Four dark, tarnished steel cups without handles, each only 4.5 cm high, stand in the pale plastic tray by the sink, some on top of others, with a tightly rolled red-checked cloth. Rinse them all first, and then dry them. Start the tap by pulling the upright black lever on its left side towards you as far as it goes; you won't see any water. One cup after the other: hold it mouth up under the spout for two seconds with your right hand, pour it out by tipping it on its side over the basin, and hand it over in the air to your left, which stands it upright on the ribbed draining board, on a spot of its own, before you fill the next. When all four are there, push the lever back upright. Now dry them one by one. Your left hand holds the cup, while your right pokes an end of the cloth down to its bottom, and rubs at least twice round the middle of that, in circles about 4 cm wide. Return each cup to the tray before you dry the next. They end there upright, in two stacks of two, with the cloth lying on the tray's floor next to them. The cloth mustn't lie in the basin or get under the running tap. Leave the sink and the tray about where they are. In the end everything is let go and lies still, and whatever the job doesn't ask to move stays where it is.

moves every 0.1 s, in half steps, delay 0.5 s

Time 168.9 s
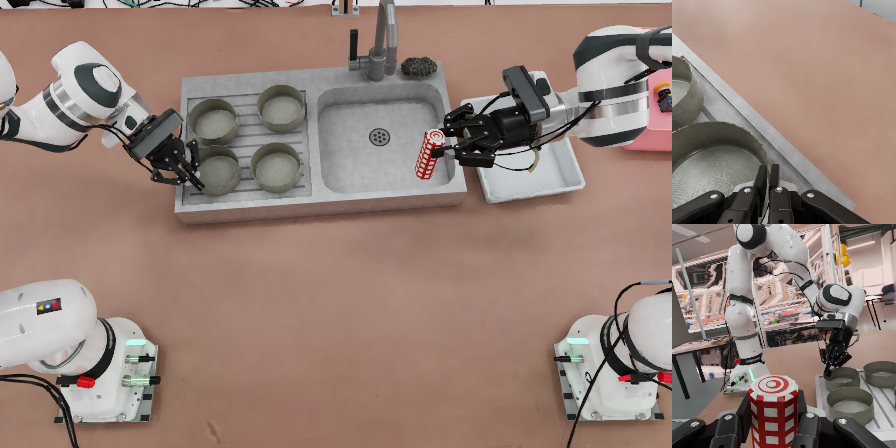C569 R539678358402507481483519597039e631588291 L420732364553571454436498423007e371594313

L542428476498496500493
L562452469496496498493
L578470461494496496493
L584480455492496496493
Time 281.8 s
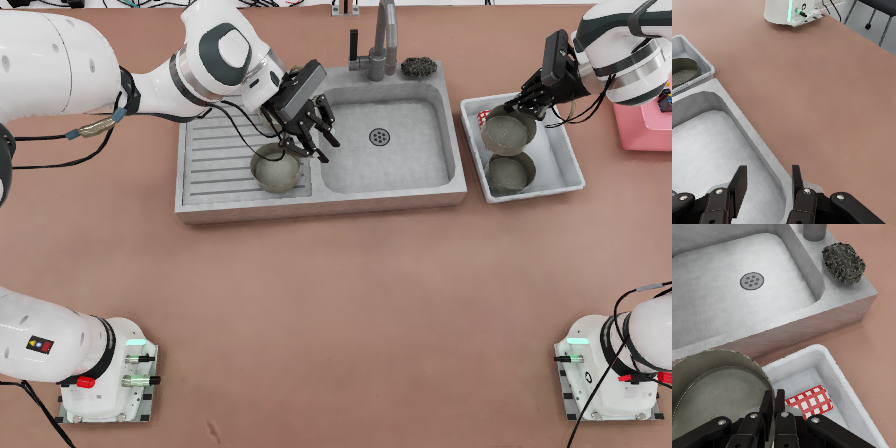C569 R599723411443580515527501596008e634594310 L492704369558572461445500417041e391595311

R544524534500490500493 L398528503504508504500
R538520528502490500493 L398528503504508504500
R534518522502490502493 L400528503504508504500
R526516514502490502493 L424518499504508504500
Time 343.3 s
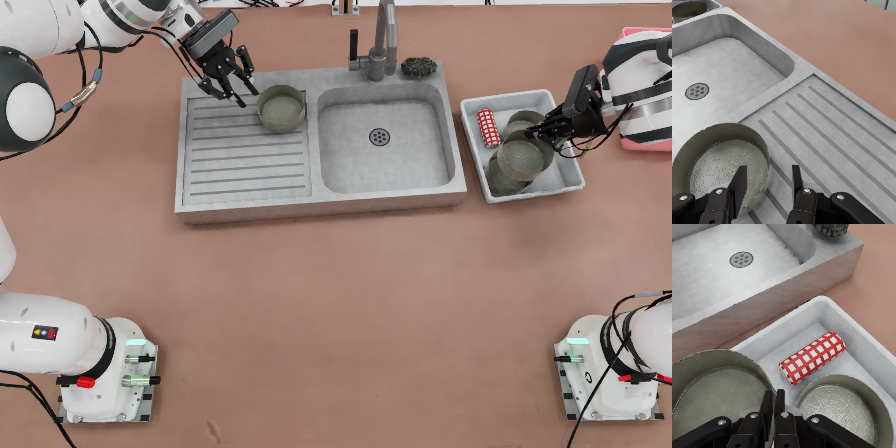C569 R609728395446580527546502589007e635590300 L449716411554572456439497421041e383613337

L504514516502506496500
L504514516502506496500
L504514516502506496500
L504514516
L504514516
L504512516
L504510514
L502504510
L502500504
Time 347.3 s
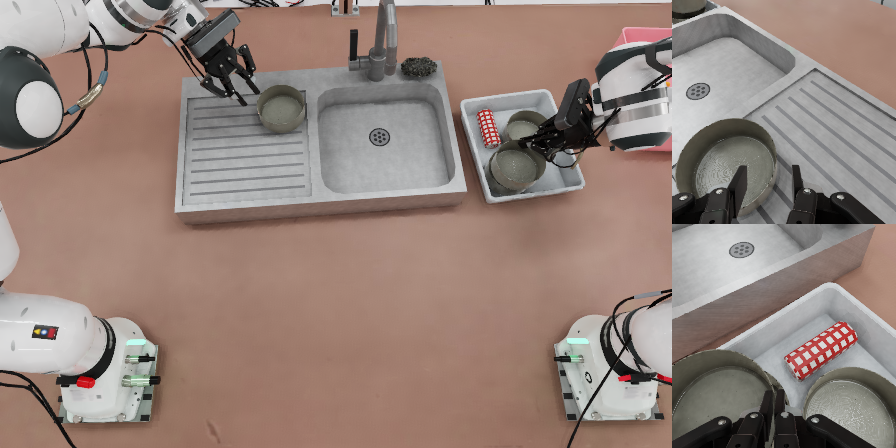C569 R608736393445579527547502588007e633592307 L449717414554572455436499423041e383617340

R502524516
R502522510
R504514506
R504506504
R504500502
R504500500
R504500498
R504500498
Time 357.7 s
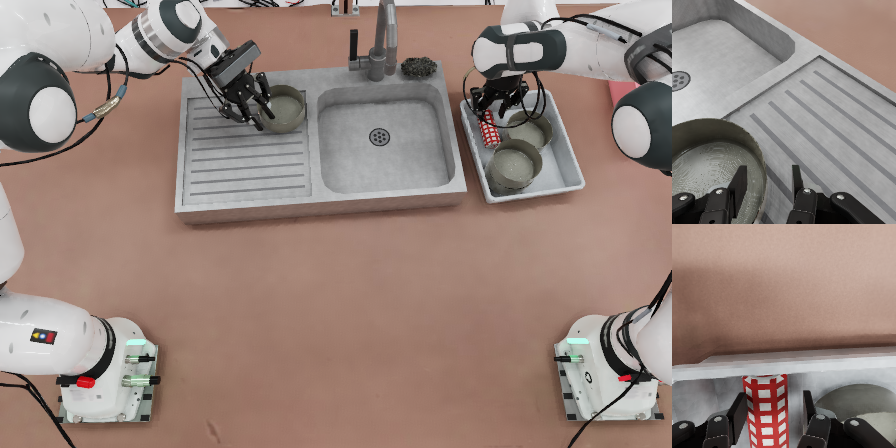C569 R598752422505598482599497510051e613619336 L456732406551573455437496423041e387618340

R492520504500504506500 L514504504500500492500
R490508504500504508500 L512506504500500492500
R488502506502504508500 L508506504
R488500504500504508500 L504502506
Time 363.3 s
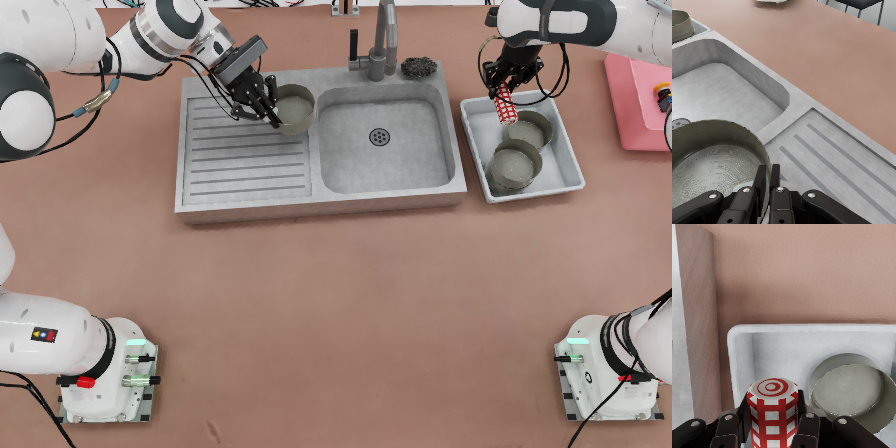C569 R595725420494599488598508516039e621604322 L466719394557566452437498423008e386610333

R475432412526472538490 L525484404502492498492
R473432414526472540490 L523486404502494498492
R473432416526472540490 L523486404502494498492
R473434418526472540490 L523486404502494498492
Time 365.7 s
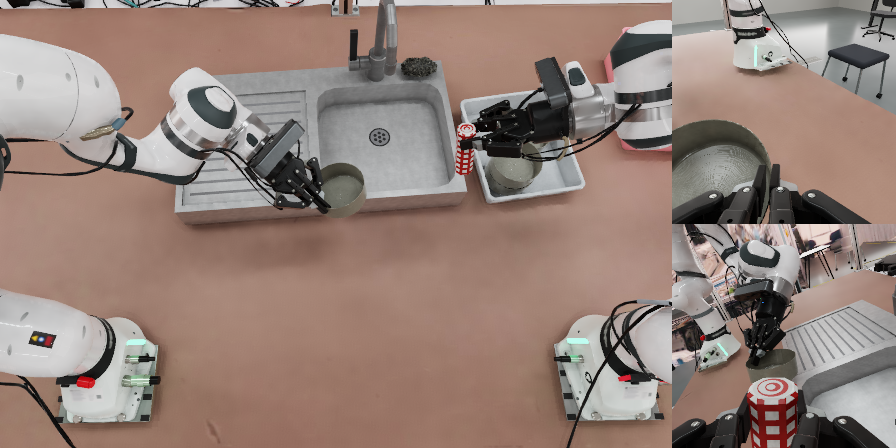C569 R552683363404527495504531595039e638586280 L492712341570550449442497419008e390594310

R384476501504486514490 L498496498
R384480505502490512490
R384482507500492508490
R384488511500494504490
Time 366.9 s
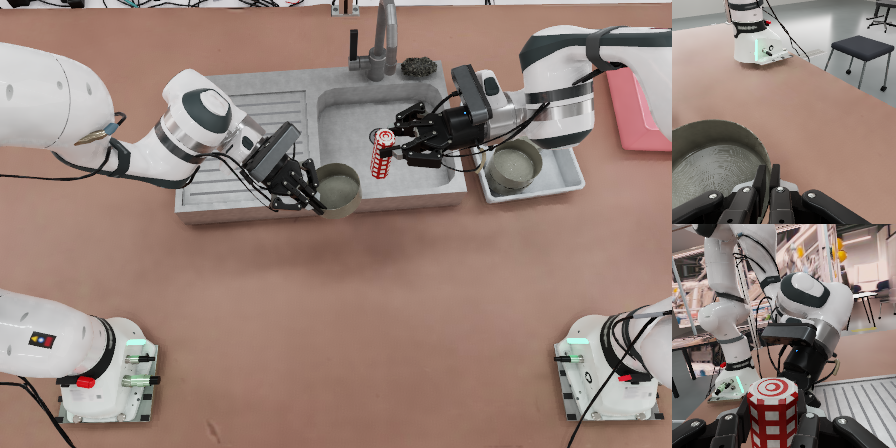C569 R512677358402510483485517597039e624589294 L490712340570553451443499418008e389593306

R462542502
R470530502
R472524498
R470518496498496506490
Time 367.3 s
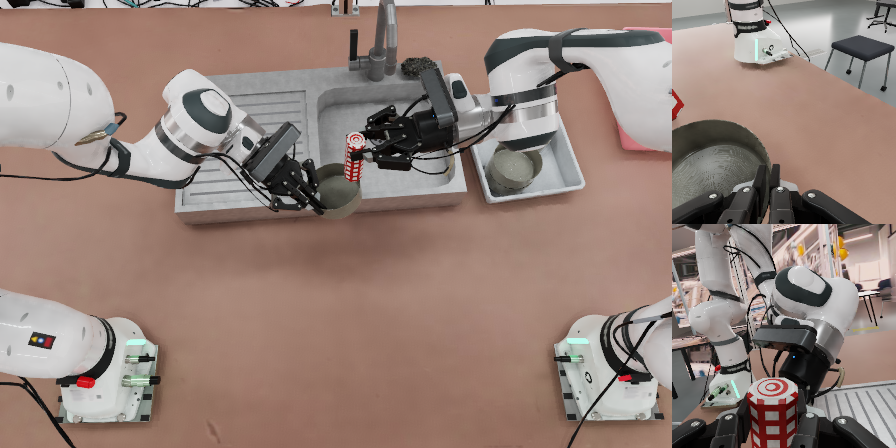C569 R501681357402510483485518597039e619592299 L490712340570553451443499418008e389593306

R472508496498496506490
R472508496498496506490
R472506496498496506490
R472506496498496506490
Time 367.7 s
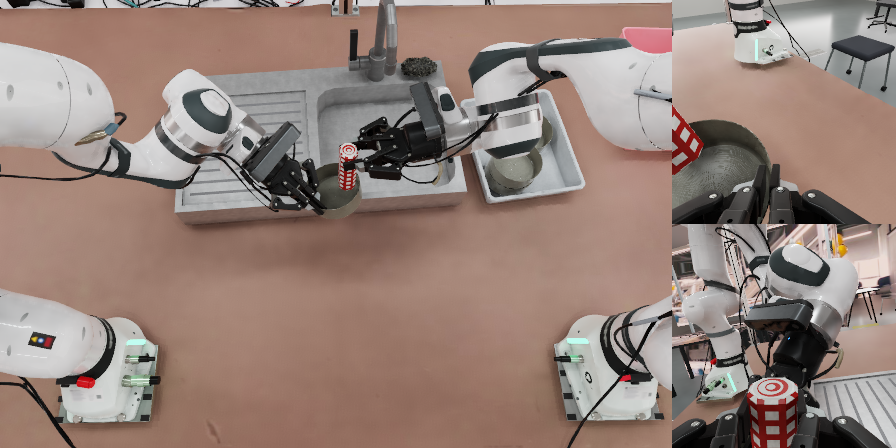C569 R499689357402511483486519597039e615594304 L490712340570553451443499418008e389593306

R472502498498496506490
R472502498498496506490
R472502498498496506490
R472504496498496506490
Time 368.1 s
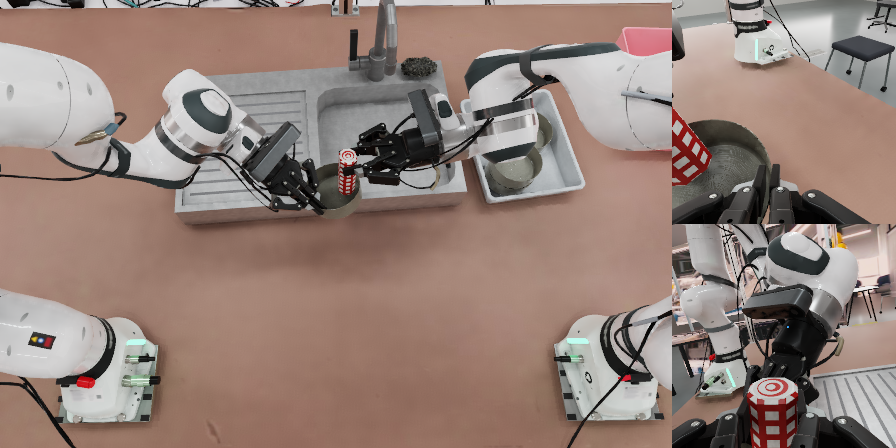C569 R499693357402512483486519597039e614596305 L490712340570553451443499418008e389593306

R472500496500496508490
R472494498500496508490
R472490498498496508490
R474488500498496506490
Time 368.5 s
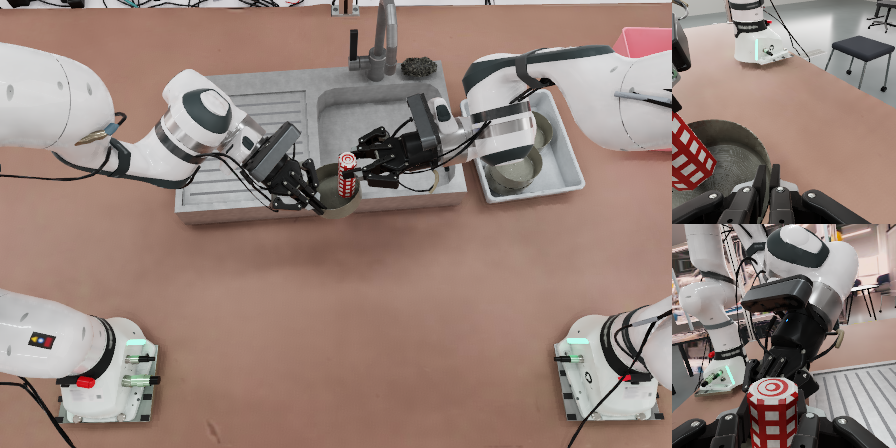C569 R499695356402512484486519597039e613596307 L490712340570553451443499418008e389593306

R474488500498496506490
R474488500498496506490
R474488500498496506490
R474488500498496506490
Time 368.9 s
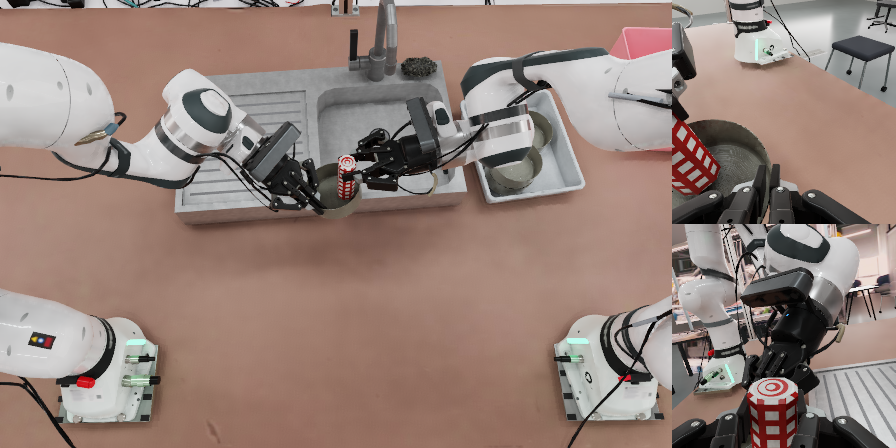C569 R499697356402511484486518597039e612597307 L490712340570553451443499418008e389593306

R474488500498496506490
R478490500498496504490
R484496500
R492498502
hold
R502498502
R504496502
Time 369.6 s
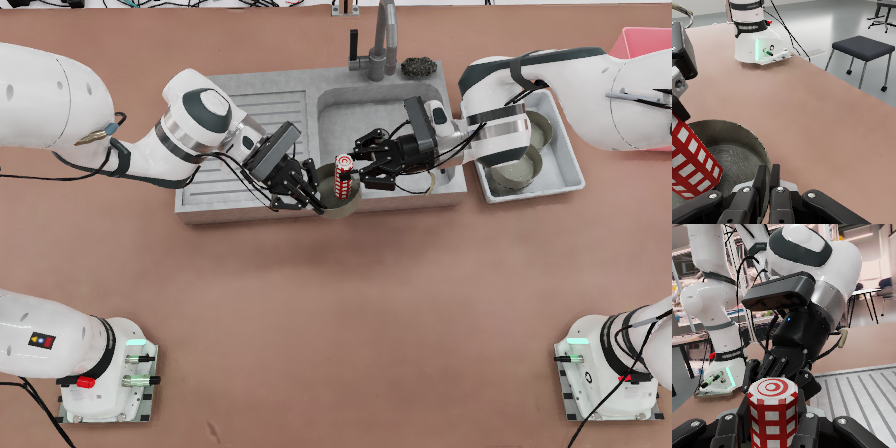C569 R496695356402509482484518597039e611598308 L490712340570553451443499418008e389593306

R504496502
R504496502
R504496502
R504496502
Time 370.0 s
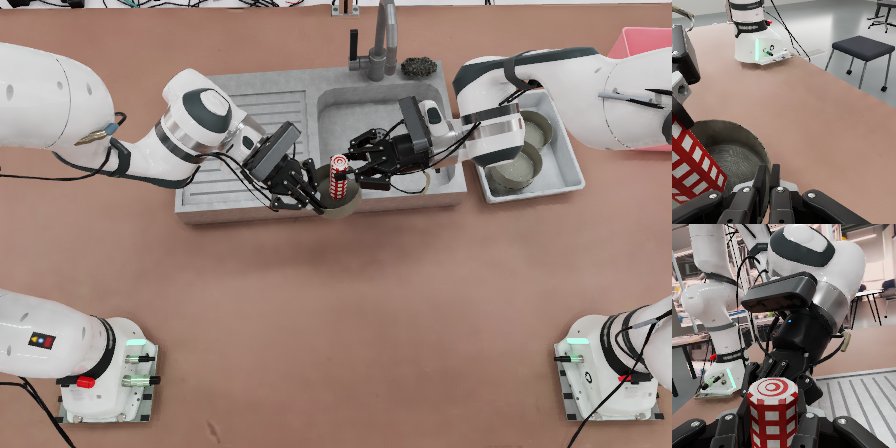C569 R495695356402509482483518597039e610598309 L490712340570553451443499418008e389593306

R504496502
hold
hold
hold
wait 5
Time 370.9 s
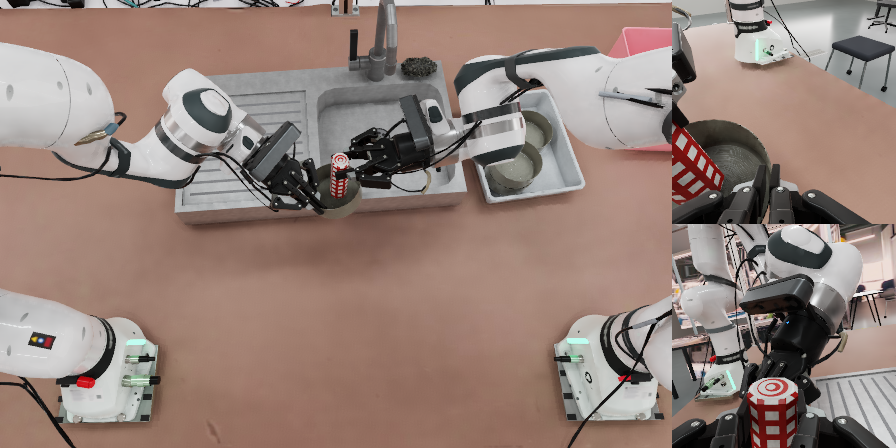C569 R496695356402509482484519597039e610598309 L490712340570553451443499418008e389593306

R504516506496502504490
R506534514492504508490
R516534524492504508490
R526532532494504506490
R530518520
R532506504
R524502480
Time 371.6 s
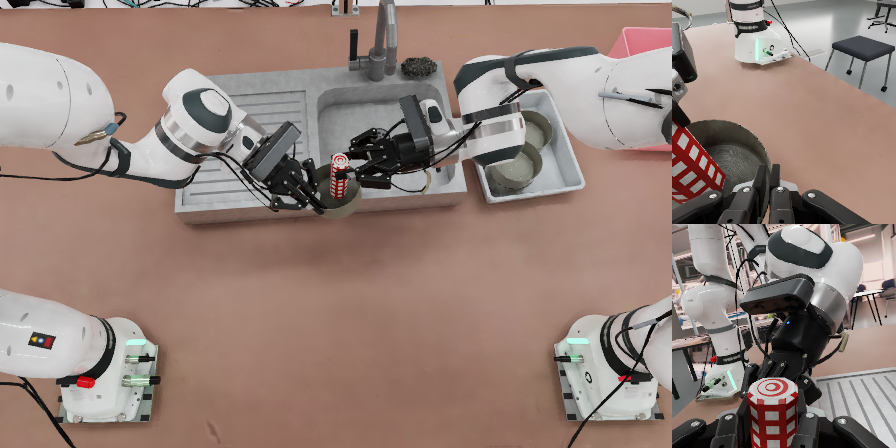C569 R496695356402508482483520597039e610599309 L490712340570553451443499418008e389593306

R520498458
R510498448
R499496442
R484500448
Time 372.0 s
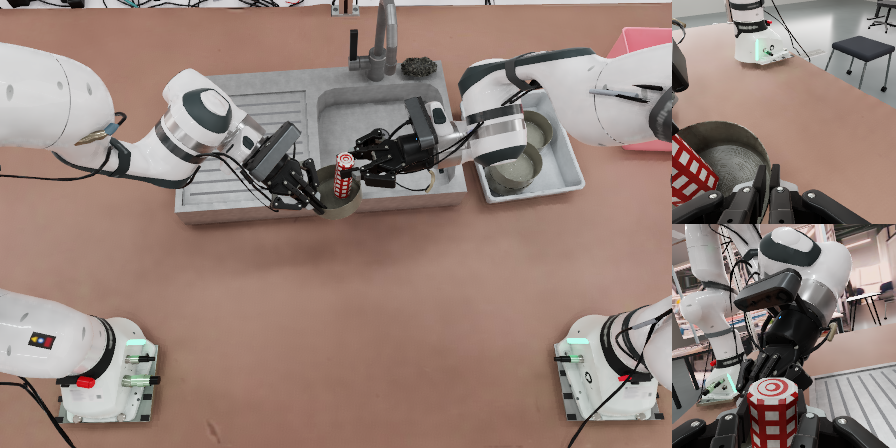C569 R499698359402505483485523596039e609600312 L490712340570553451443499418008e389593306

R474504458
R468508480506502498490
R466512498506504498490
R470516520506504498490
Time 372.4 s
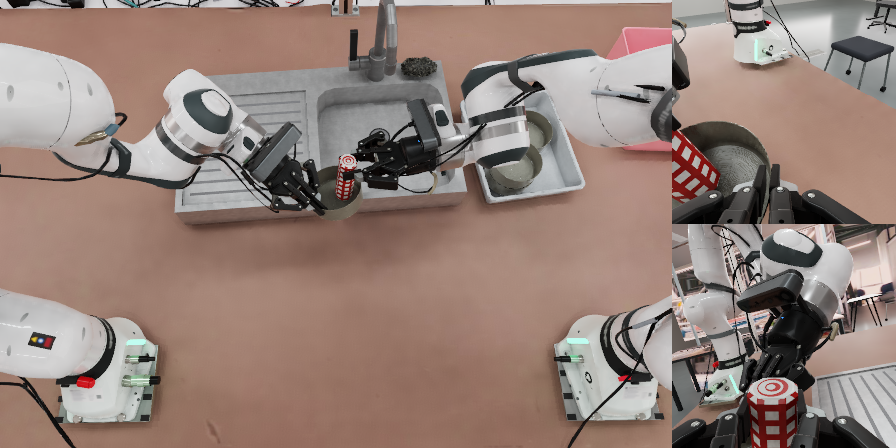C569 R499698356402504482483524596039e609600311 L491712340569553451443499418008e390593306

R472520536504504498490
R484522546
R494526552
R512522550
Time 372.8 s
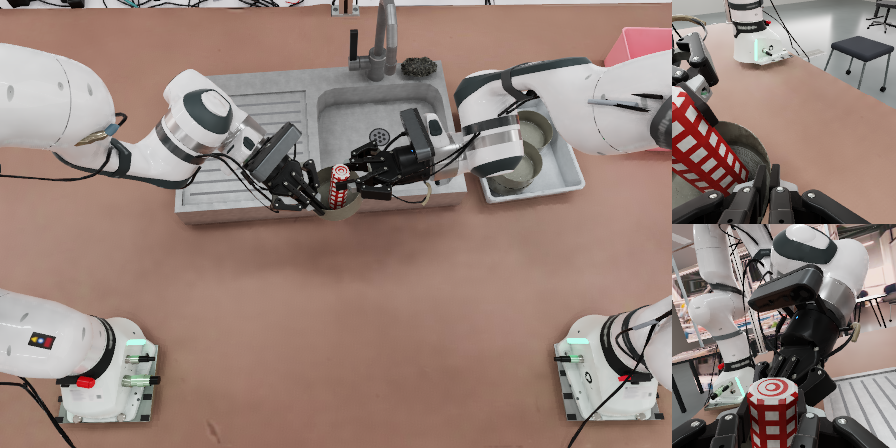C569 R495697351402504481483524596039e609600310 L491712340569553451443499418008e390593306

R526518546
R538512528
R544504512
R544498490
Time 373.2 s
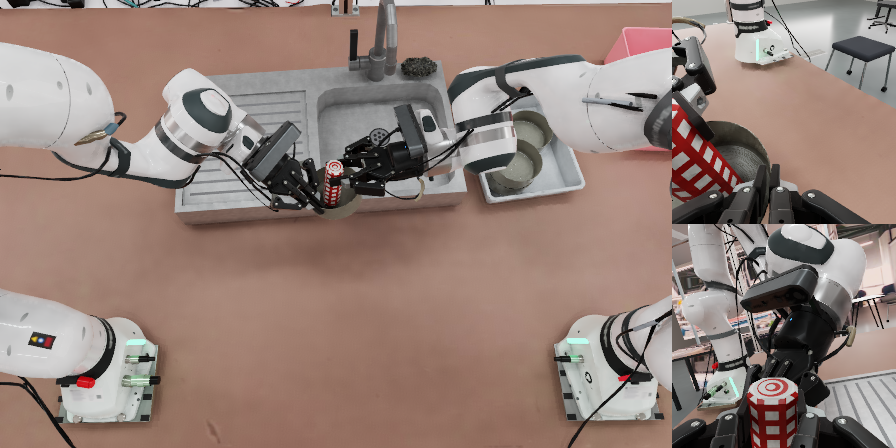C569 R492698355402504483484522596039e608601311 L490712340570553451444499417008e389593306

R544496470
R536494452
R531492440
R517492436
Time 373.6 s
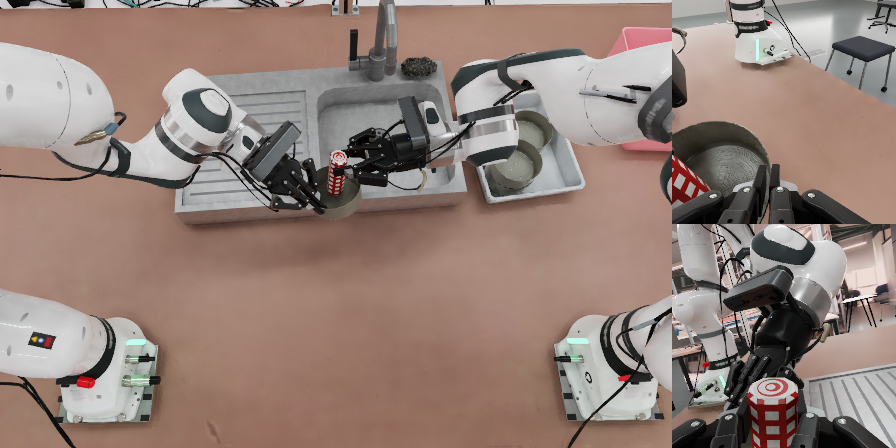C569 R496699361401505484486522597039e608602313 L490712340570553451444499417008e389593306

R505494434
R488500444
R476504458506500498490
R470510480506502498490
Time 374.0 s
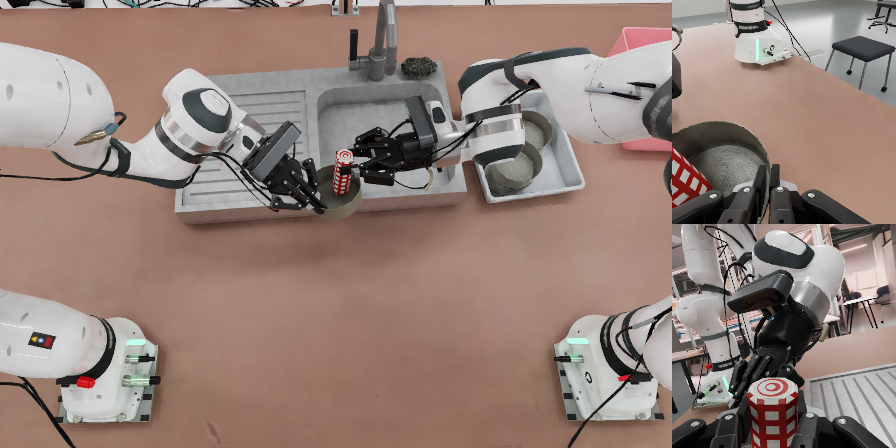C569 R498698360401503484485523596039e609601313 L490712340570553451444499417008e389593306

R466514498506504496490
R470518520506504496490
R470520536506504498490
R482522546
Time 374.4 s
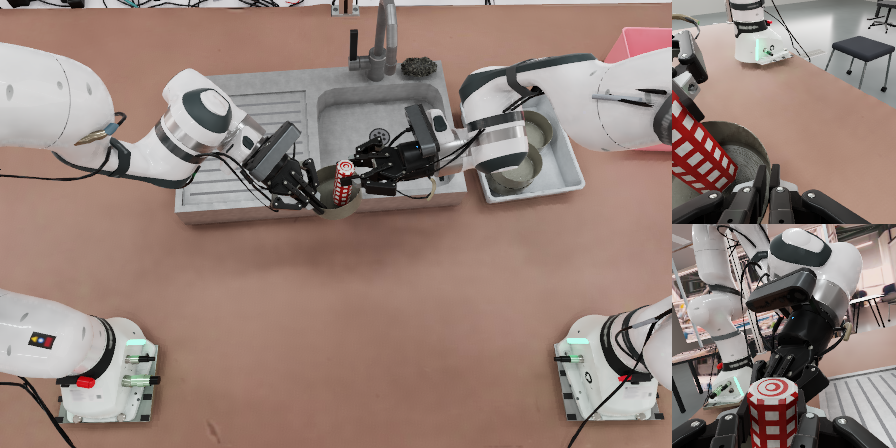C569 R497697353402503481483524595039e610599310 L490712340570553451443499418008e389593306

R492524552
R510524550
R526520544
R538512528
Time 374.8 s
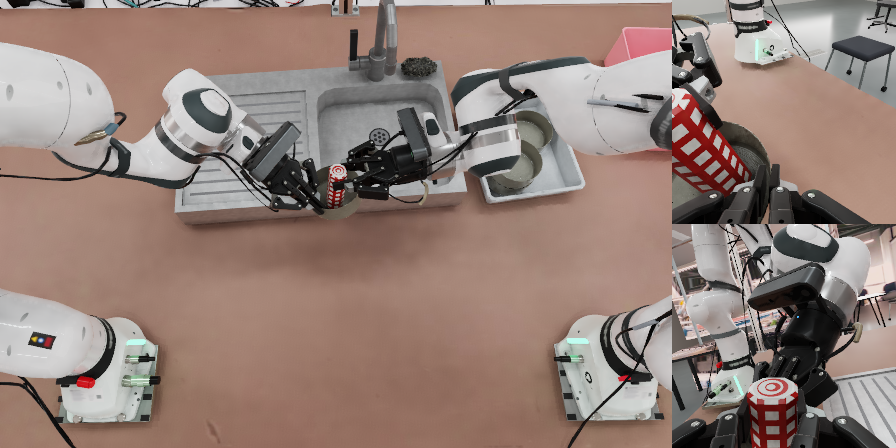C569 R494697353402505482483522596039e608600310 L490712340570553451443499418008e389593306

R546504512
R544498490
R544496470
R536492452
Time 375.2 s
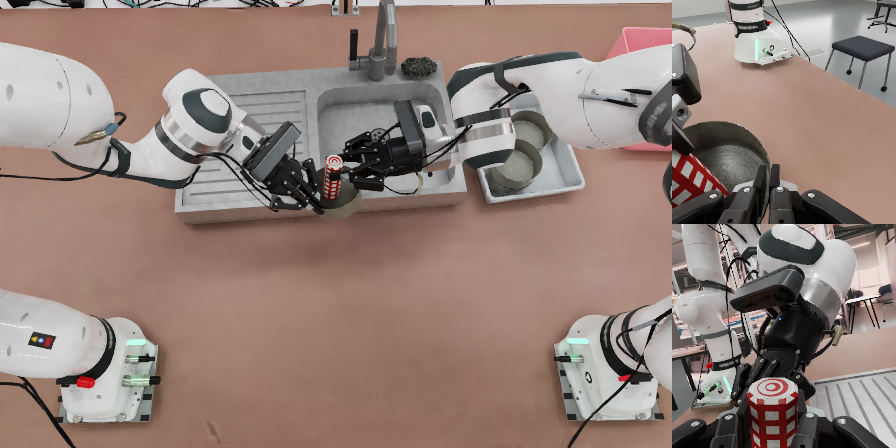C569 R493699359401505484485522597039e607602313 L490712340570553451443499418008e389593306

R531490440
R519492436
R505494434
R488500446
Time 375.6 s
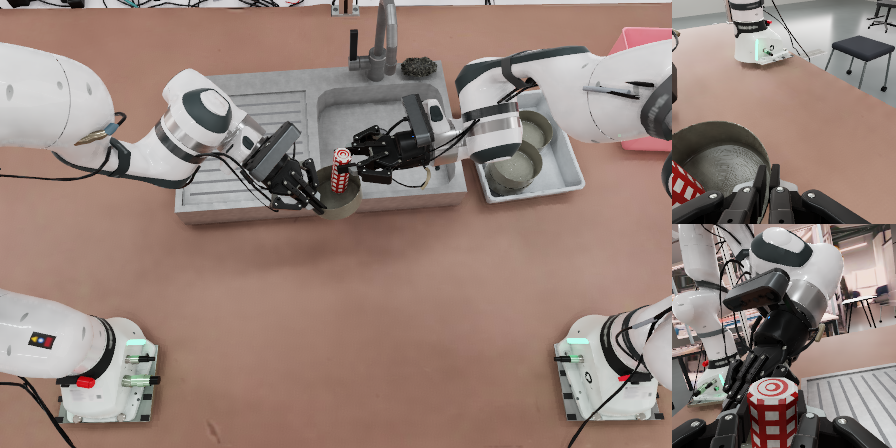C569 R497699361401504484485522596039e609601313 L490712340570553451443499418008e389593306

R476504458
R468510480
R466514498504504498490
R470516518504504498490
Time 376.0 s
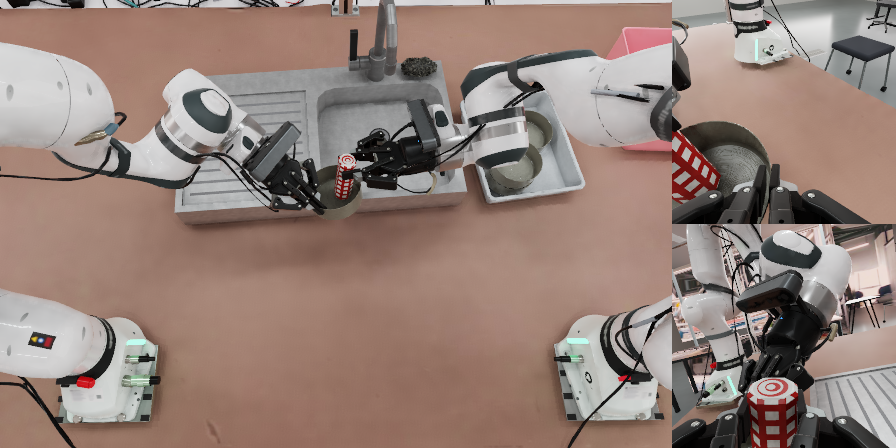C569 R499698356402504482484523596039e610600312 L490712340570553451443499418008e389593306

R472520536
R482522548
R492524554
R510522550
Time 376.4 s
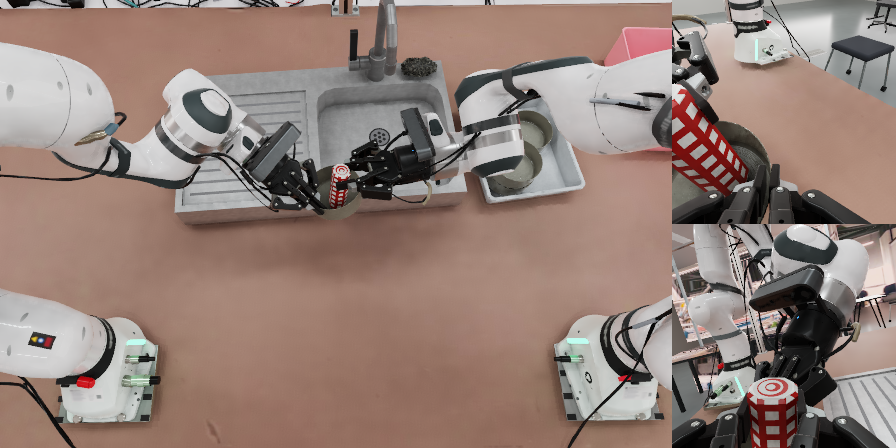C569 R495697351402504481483523596039e609600310 L490712340569553451443499418008e389593306

R526518546
R538512528
R544504512
R544498490
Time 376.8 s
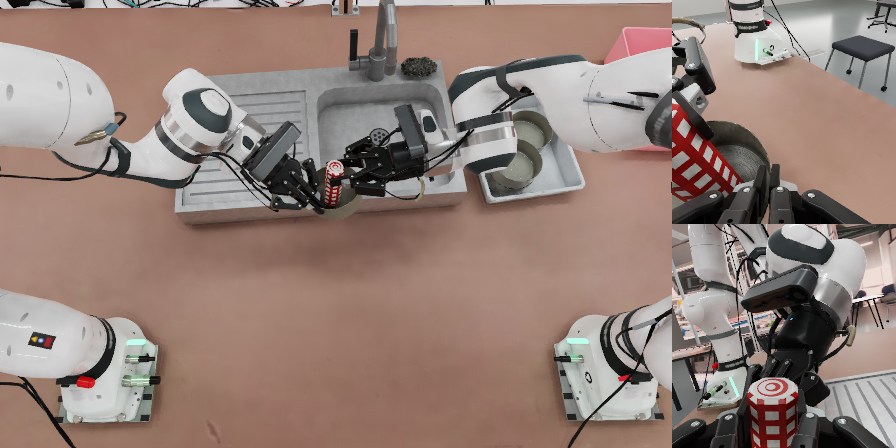C569 R492698355402504483484522596039e608601311 L490712340570553451443499418008e389593306

R544496470
R530486466
R518476468
R506446476
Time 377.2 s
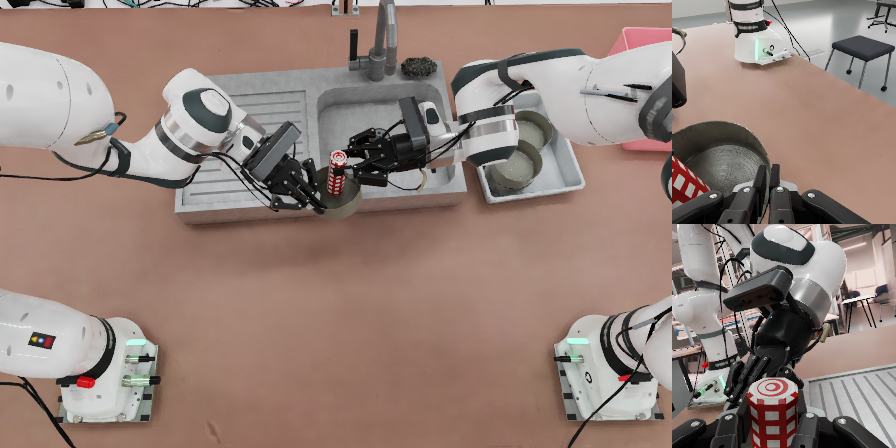C569 R496699362401504485486522597039e608602314 L490712340570553451443499418008e389593306

R494418482
R500398490
R512388500504498494490
R520408500504498494490
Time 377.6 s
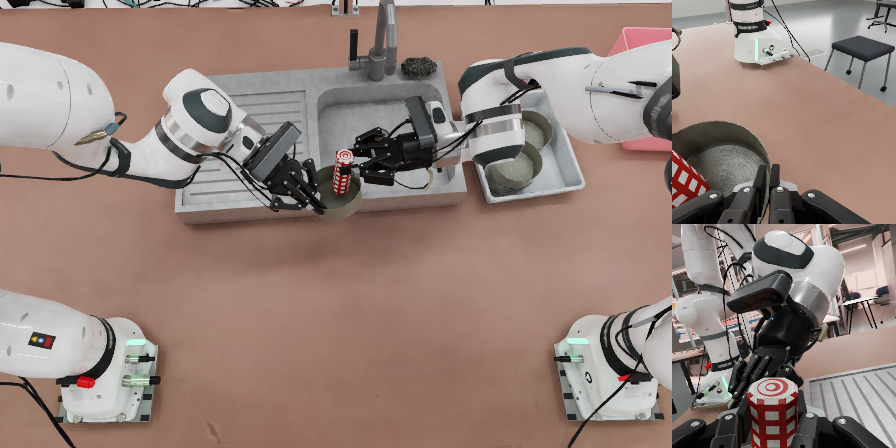C569 R498698360401503484485523596039e610601313 L490712340570553451443499418008e389593306

R524432500504498494490
R524466498502500494490
R522494496502500494490
R520508494
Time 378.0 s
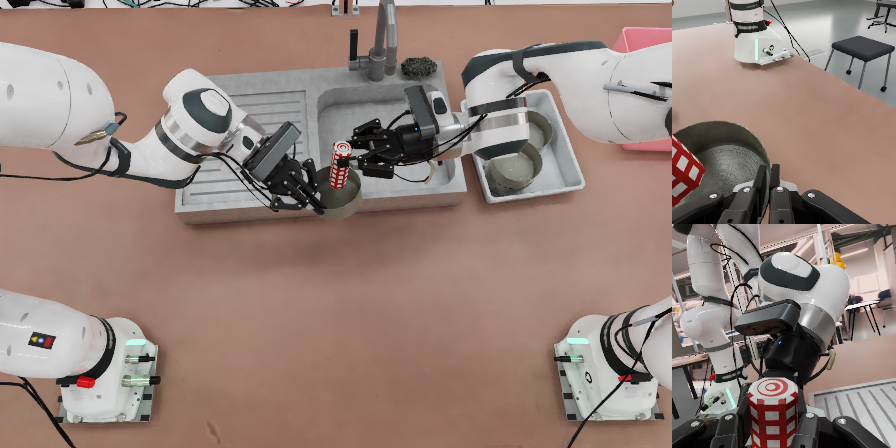C569 R496686361401502483484523596039e613597308 L490712340570553451443499418008e389593306

R520512492
R518510494
R518508494
R518508494
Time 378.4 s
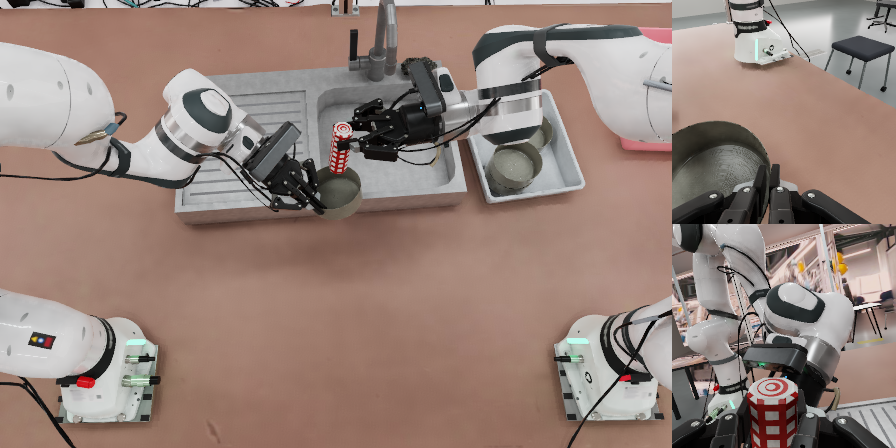C569 R497676362401502483484522596039e616594303 L490712340570553451443499418008e389593306

R518508494
R518508494
R518508494
R516504496
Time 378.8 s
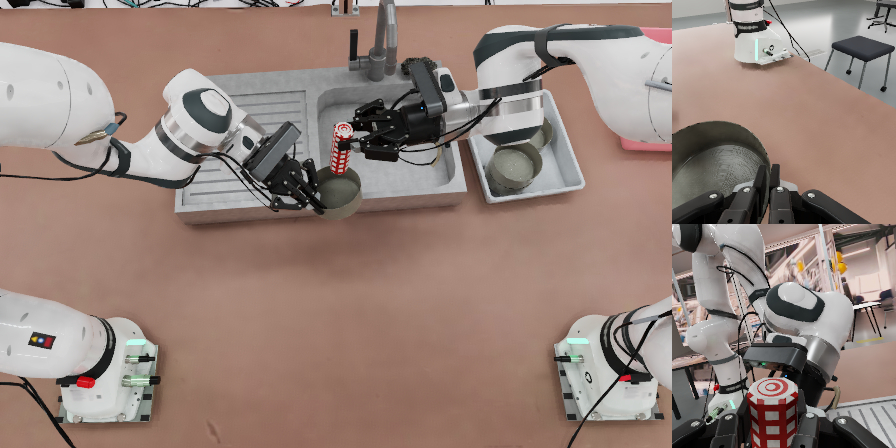C569 R497676361401503483484522596039e616594303 L490712340570553451443499418008e389593306

R510500494
R504496494
R500496492
R498496492
R498498494
R500498494
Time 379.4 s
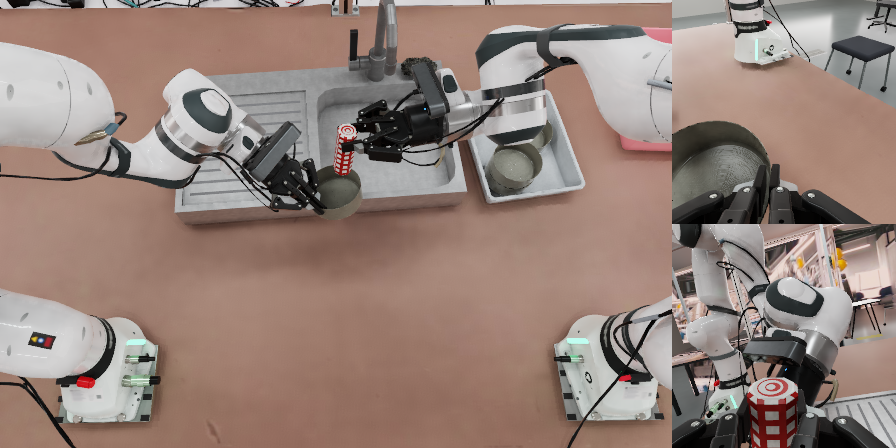C569 R499678362402504483484522596039e617593302 L490712340570553451443499418008e389593306

R500498496
R500498496
R500498496
R498498496
R498498494
R498498496
R500498496
R500498496
R500498498
R514498496498502496490
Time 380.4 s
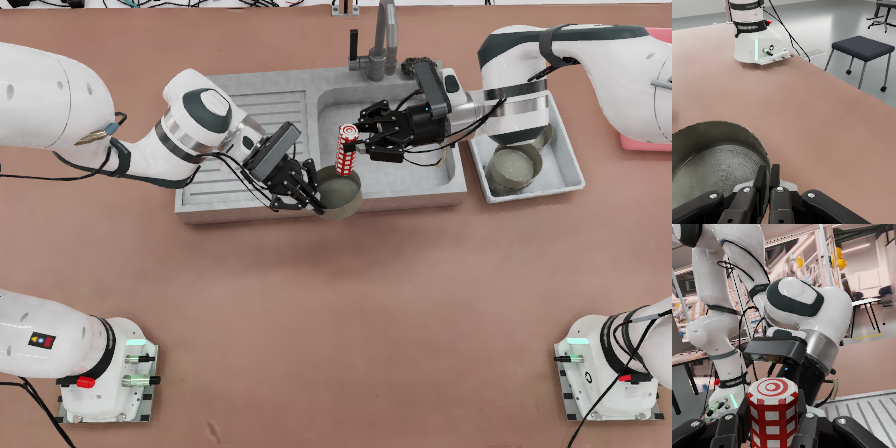C569 R499677361402505483484522596039e617593302 L490712340570553451443499418008e389593306

R526498496496506492490
R554498494490512484490
R576496491486516476490
R592492487484518472490
R600488485482520472490
R602486483482520472490
R602488483482520472490
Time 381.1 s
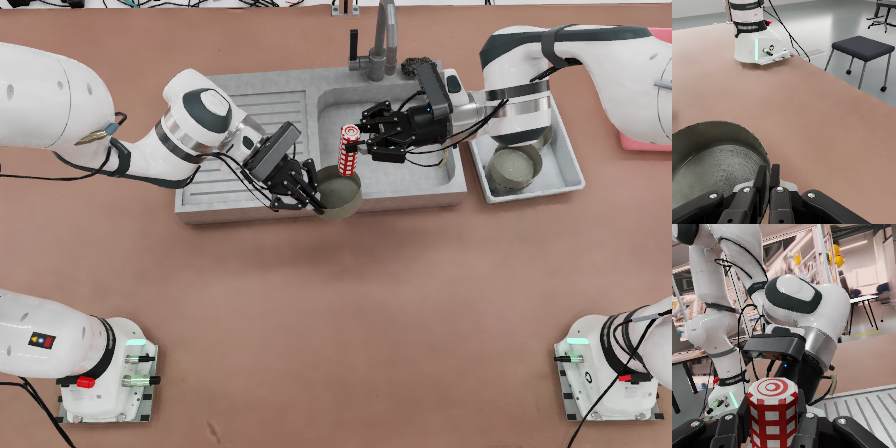C569 R502679362401508485487524596039e619592299 L490712340570553451443499418008e389593306

R600490485482520472490
R598492489482522474490
R598496493480522474490
R596500499480522474490
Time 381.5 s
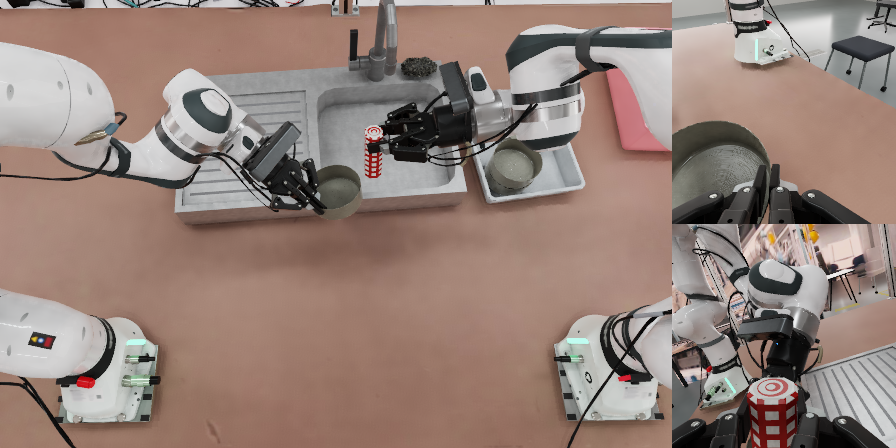C569 R515679361403522493501534594039e627588289 L490712340570553451443499418008e389593306

R594504505480522474490
R590508513480522474490
R586512519482520474490 L516502504500498500492
R582516525482520474490 L532502508502496502492
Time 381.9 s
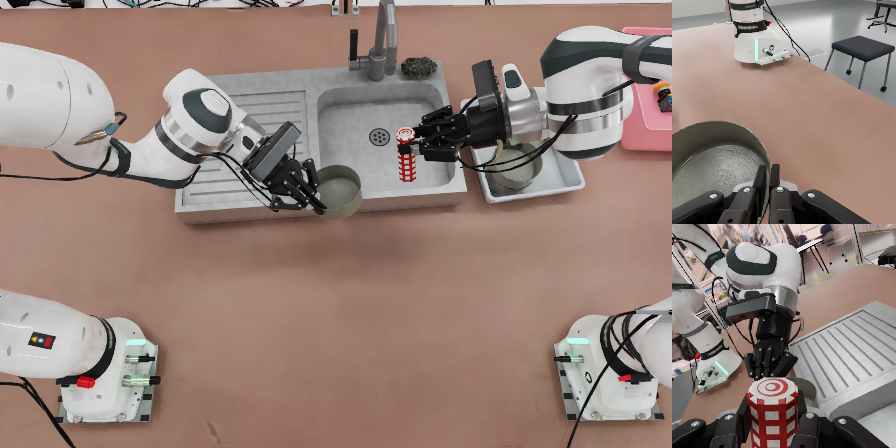C569 R531680361408540501519542589039e635586274 L490712340570553451443499418008e389593306

R576520531482520476490 L558504515504494504492
R574524535480520476490 L582510523506490508492
R572526535480520476490 L600514527506490508492
R572528537480520476490 L610516527506488508492
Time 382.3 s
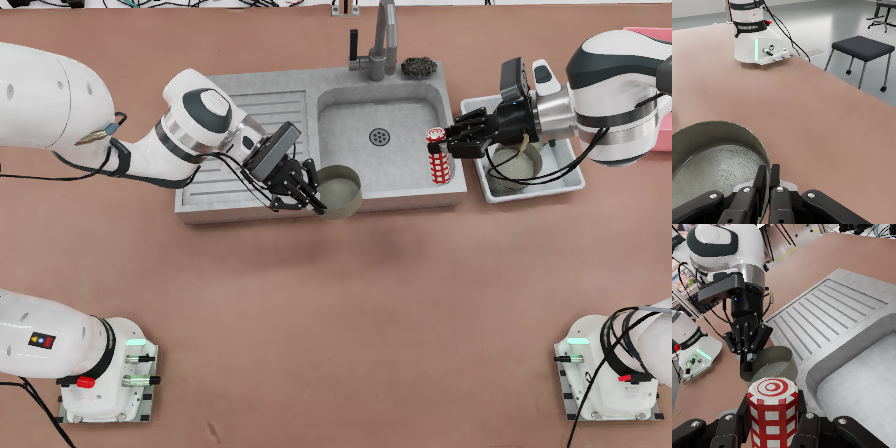C569 R544683363415553506534545583039e639586267 L490712340570553451443499418008e390593306

R568528541482520476490 L612518529506488506492
R564528545482520476490 L608520533506488506492
R560532551482520474490 L606520535504488508492
R555534560480518474490 L604520535506488508492
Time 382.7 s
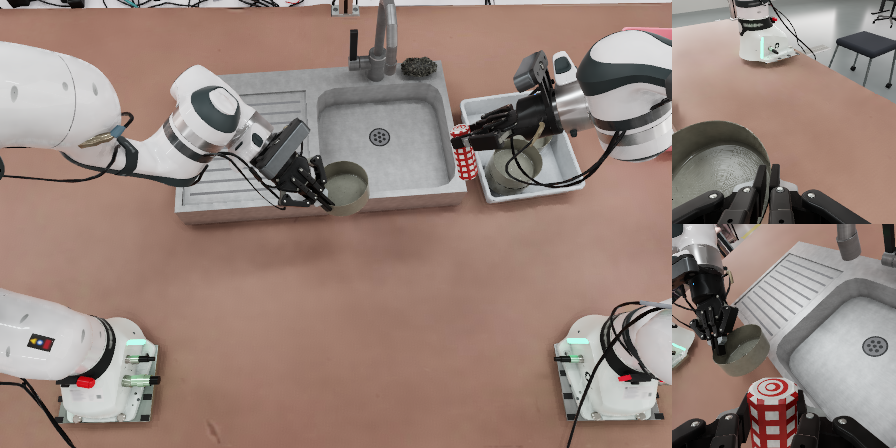C569 R557688368425565509549546574039e639586264 L498711342569556454445500416008e392594307

R547540570480518474490 L604520535506488510492
R541546578478518474490 L604520535508490510492
R535552586478518474490 L604520533508490510492
R529556592478518474490 L604520535508490508492
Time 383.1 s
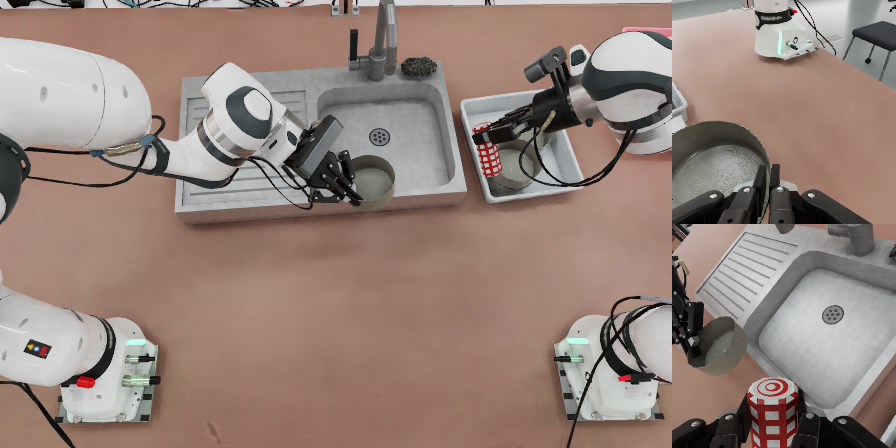C569 R570693372436576511564544564039e638586265 L512712346569560460449501414008e397597311

R523556596478518476490 L604520537508490508492
R519556598478518476490 L602522539508490508492
R517558600478516476490 L596520537508490508492
R515558602478516478490 L590520535508490508492
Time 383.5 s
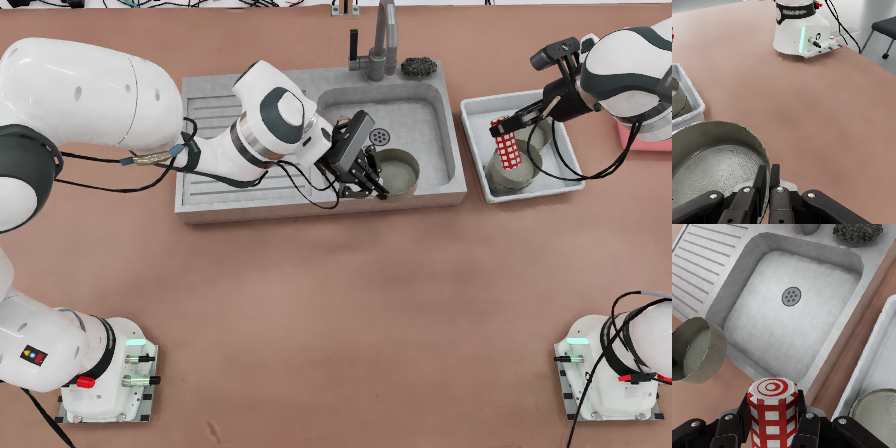C569 R580697379450586510576538553039e636586270 L526713349568564465454501411008e404602315

R513558602478516478490 L576518531508492506492
R511560600476516478490 L566516529508492504492
R513560598476516478490 L556514526506494504492
R513560598476516478490 L550512524506494504492
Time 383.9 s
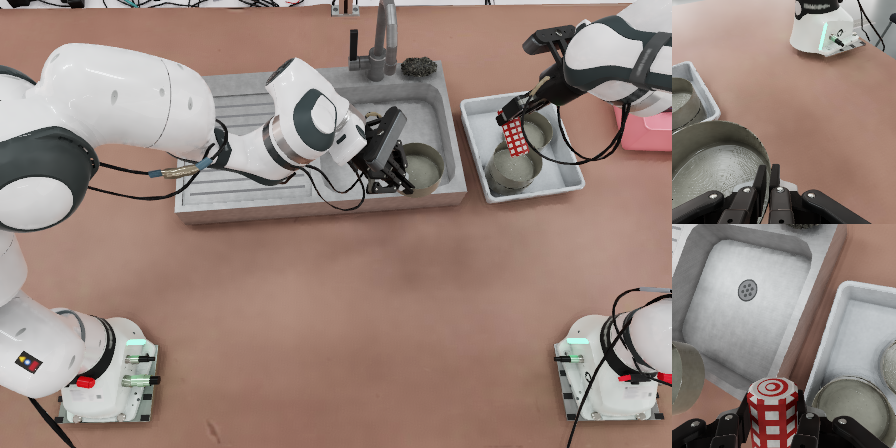C569 R587703390464593507586530541039e633586283 L539714353567568470457502410008e411607318

R517562598476516478490 L546510524506494504492
R521564598476516478490 L544510522506494502492
R517574592478514478490 L534510518506494502492
R513584586480514478490 L526510514504496502492
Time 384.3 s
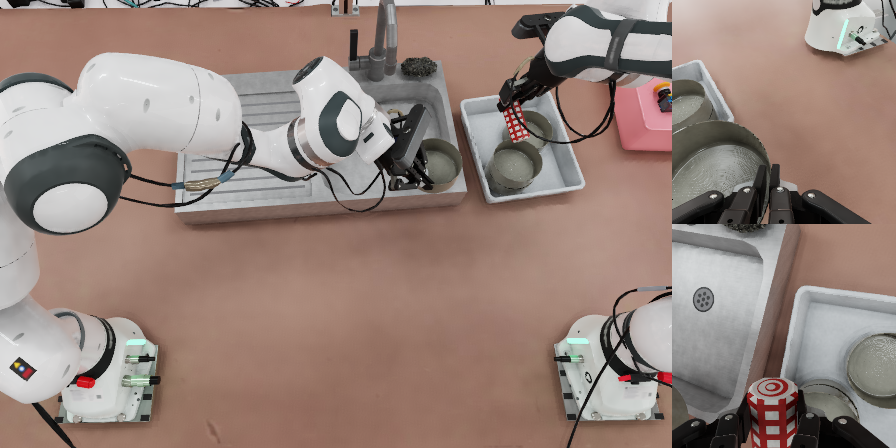C569 R591709402477597503593522530039e631590298 L548715356566570473459503409008e417612319

R501598564482510484490 L518510512
R492610546486506488490 L514508512
R486616526490502492490 L512506510
R484618514492500494490 L510506508
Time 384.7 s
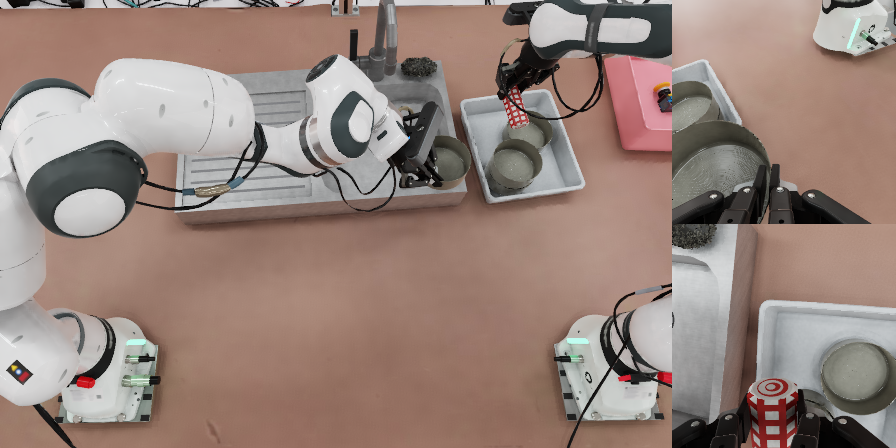C569 R596715414487599496597513520039e629596312 L553715357566571475461503408008e420615319

R484614510496498496490 L510506506
R484608508 L510506506
R486584508 L508506504
R488572508 L508506504
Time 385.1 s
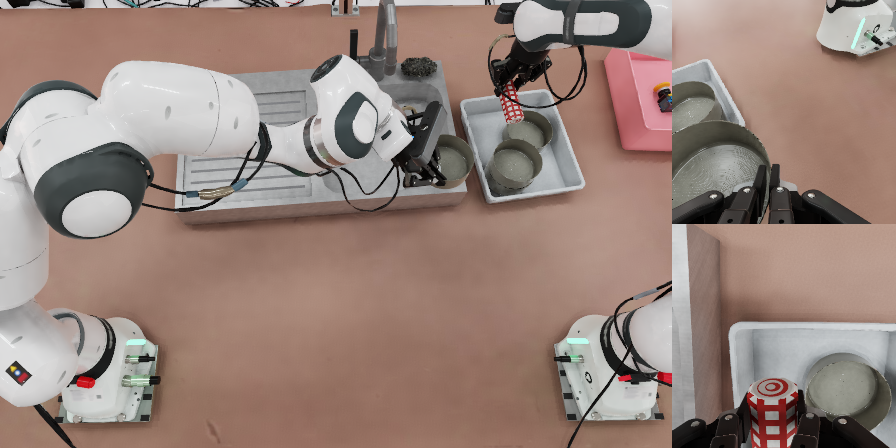C569 R597729421493599490599508514039e627604325 L553716358565572475461503408008e421616319

R490564508 L508506504
R492562510 L508506506
R492562508 L508504506
R492554508 L508504504
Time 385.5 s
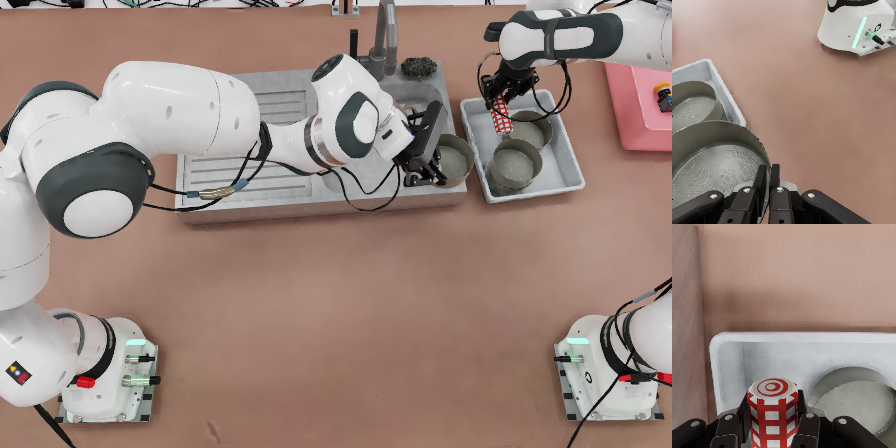C569 R596741421493599490599508514039e626609330 L554716358565572475461503408008e421616319

R492552508 L506504504
R492548510 L506504504
R492548510 L506502504
R492544508 L506502504
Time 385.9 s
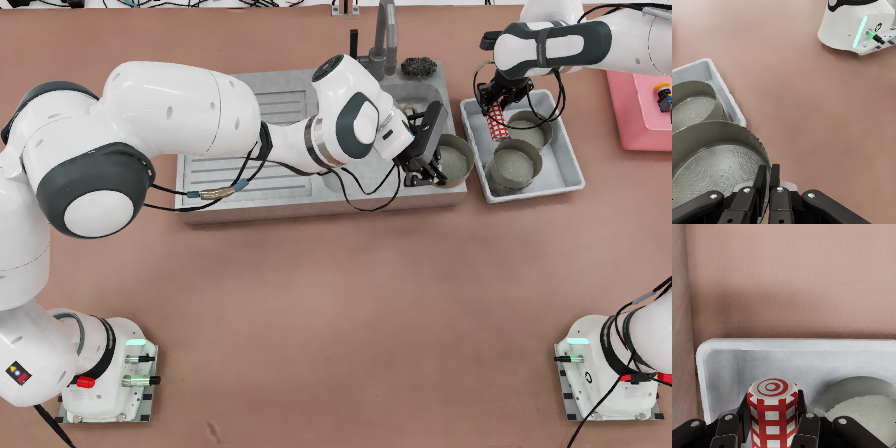C569 R596745421493599490599508514039e625611332 L554716358565572475461504408008e421616319

R492546508 L506502504
R492548508 L506502504
R492548508 L504504504
R492544508 L504504502
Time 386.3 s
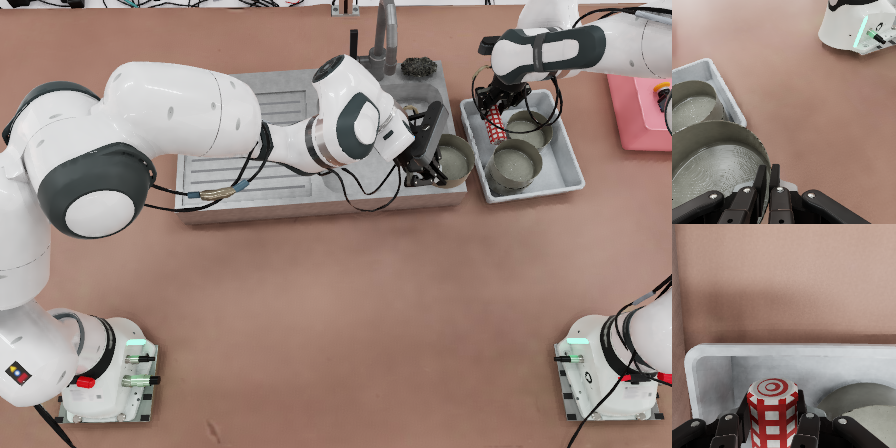C569 R596748421493599490599508514039e625612334 L554716358565572475461504408008e421616319

R492538508 L504502502
R492534508
R492530508
R492528506
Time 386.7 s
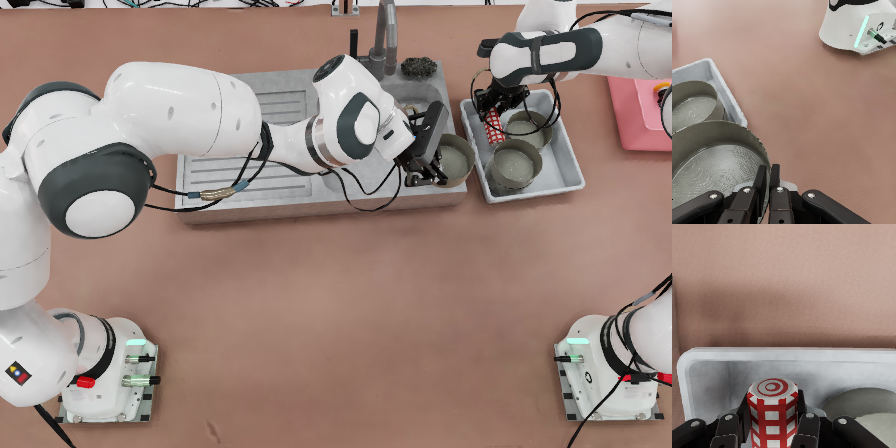C569 R596751421493599490599508513039e625614335 L554716358565572476462504408008e422617319

R496522504
R498512502
hold
hold
